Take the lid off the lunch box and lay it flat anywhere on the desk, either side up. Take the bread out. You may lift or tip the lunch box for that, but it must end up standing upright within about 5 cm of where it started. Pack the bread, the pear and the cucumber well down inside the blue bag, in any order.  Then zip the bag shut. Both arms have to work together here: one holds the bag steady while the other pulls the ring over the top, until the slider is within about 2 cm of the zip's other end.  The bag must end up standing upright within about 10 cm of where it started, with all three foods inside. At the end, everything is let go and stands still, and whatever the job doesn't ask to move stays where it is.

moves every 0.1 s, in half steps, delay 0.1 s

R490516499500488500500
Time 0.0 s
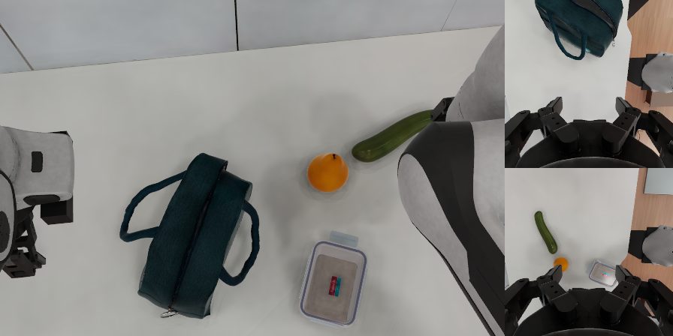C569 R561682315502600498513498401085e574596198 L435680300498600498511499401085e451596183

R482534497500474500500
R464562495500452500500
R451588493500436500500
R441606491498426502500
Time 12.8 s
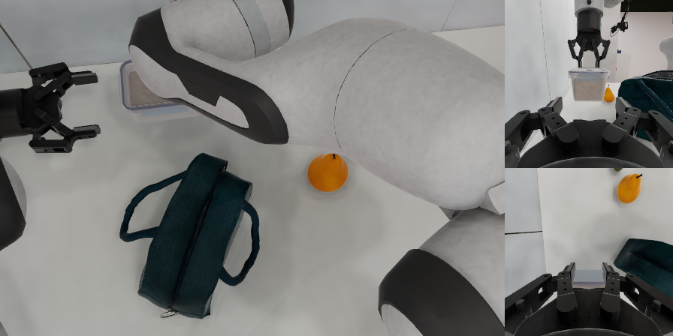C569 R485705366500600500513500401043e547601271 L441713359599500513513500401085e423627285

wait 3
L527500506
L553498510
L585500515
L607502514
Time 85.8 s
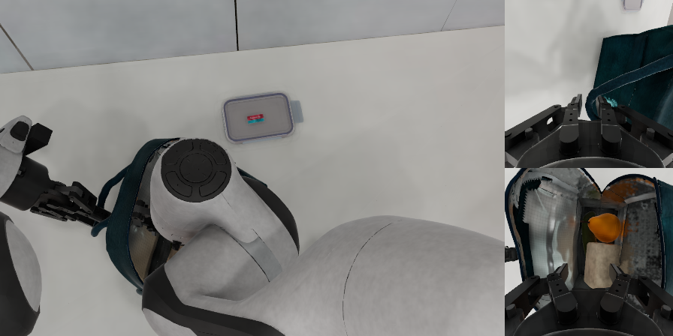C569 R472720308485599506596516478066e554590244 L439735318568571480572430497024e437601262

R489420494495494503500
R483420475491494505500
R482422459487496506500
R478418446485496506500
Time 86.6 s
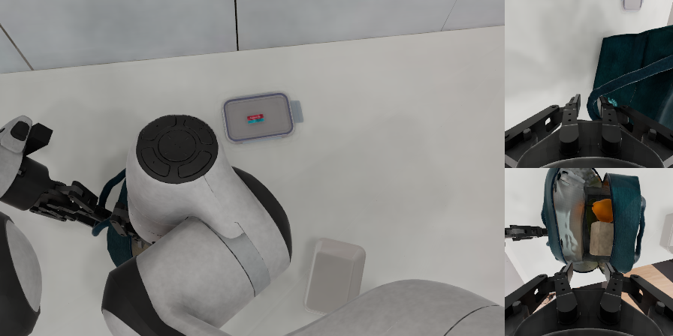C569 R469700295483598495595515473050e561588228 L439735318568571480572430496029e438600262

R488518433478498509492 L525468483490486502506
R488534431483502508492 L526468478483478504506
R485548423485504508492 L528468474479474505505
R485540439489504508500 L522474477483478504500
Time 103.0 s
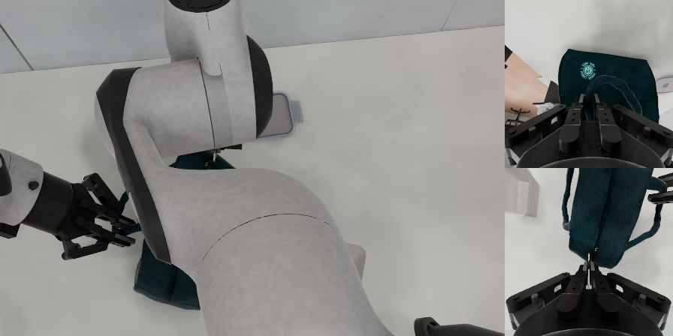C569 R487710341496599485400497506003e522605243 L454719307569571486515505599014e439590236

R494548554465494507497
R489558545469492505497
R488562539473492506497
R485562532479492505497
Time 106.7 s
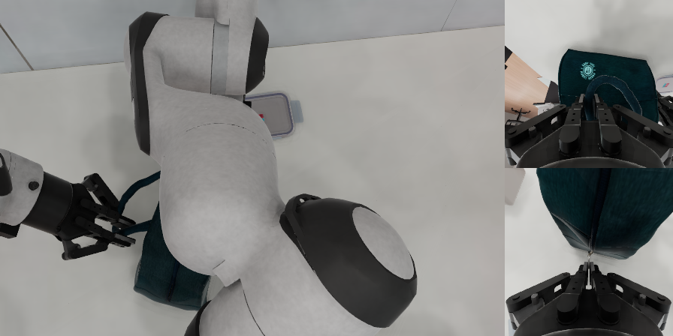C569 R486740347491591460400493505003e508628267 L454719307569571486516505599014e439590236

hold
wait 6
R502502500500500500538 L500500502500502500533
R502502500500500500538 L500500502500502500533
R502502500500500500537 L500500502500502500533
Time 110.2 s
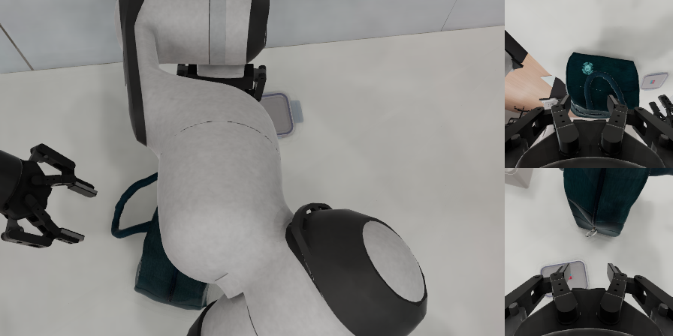C569 R488726361495596474400495502060e509625265 L441706311569571484516506598059e437589233

R501486478496504499500 L501498496
R501486478496504499500 L501498496
R499486480 L501498496
R498488484 L501498496
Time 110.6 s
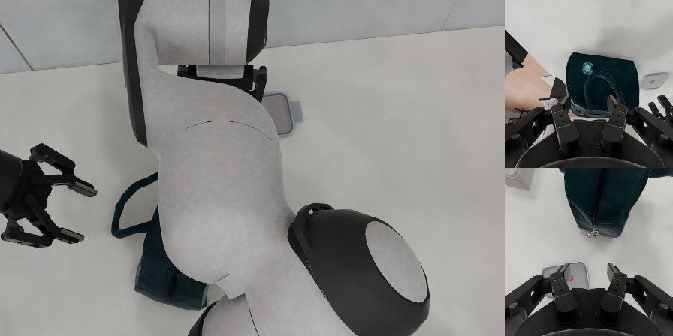C569 R488725360495596474400496503060e509624265 L441706311569571484516506598059e437589233

R499492490 L501498496
R501496494 L501498496
L501498496
L501500496
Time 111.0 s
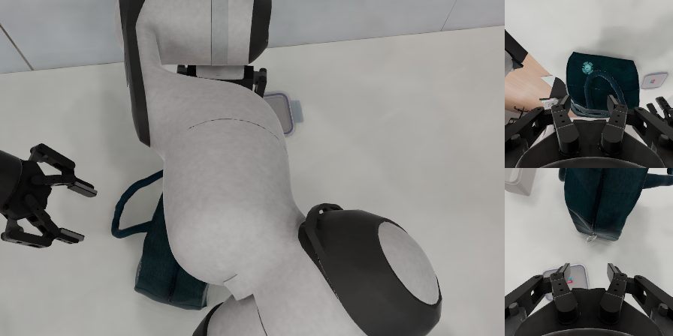C569 R488724358494596473400495504060e511623264 L441706311569571485516505599059e437589232

hold
hold
hold
hold
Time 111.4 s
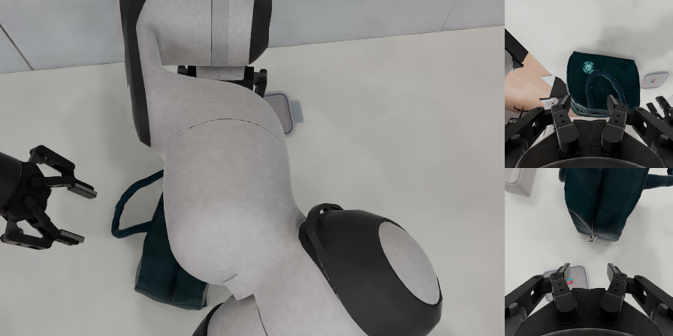C569 R488724358494596472400495504060e511622264 L441706310569571485516505599059e437589232

hold
hold
hold
hold
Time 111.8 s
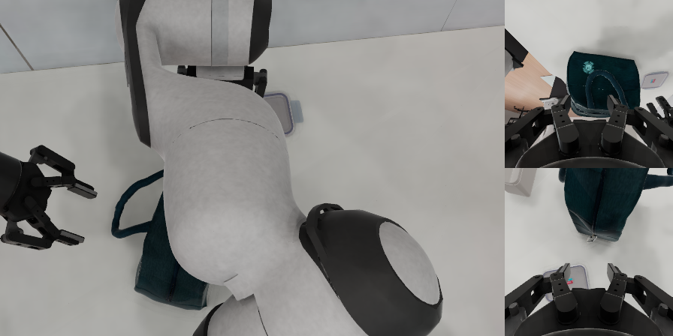C569 R488724358494596473400495504060e511622264 L441706310569571485516505599059e437589232

hold
hold
hold
hold
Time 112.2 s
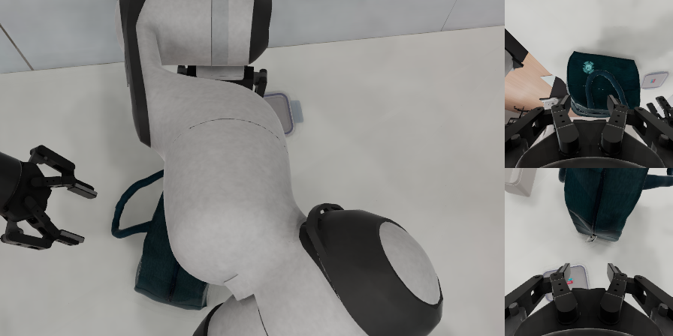C569 R488724358494596473400495504060e511622264 L441706310569571485516505599059e437589232

hold
hold
hold
hold
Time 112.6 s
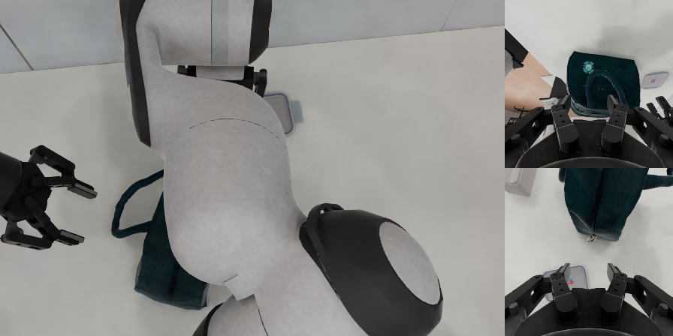C569 R488724358494596473400495504060e511622264 L441706310569571485516505599059e437589232

done
